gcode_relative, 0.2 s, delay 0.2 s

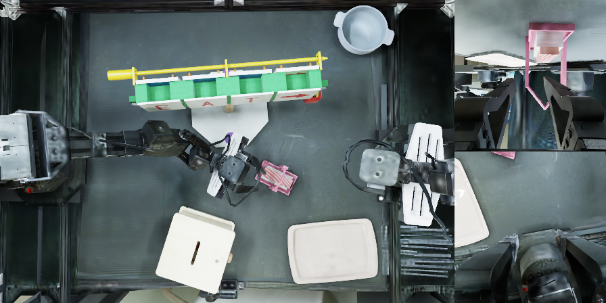R -8 -276 275, 5 22 -98, 99 -13 2, 37. L -34 -73 77, -39 -81 -44, 90 -43 -1, 34. Camera 4 -9 862, 4 1 -100, 0 -100 -1

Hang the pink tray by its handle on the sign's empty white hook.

T1 G91 G1 X-0.4 Y1.1 Z-1.5 A0.0 B0.3 C0.0 S37.6
T2 G91 G1 X0.6 Y0.3 Z-0.4 A0.0 B0.0 C0.0 S33.9
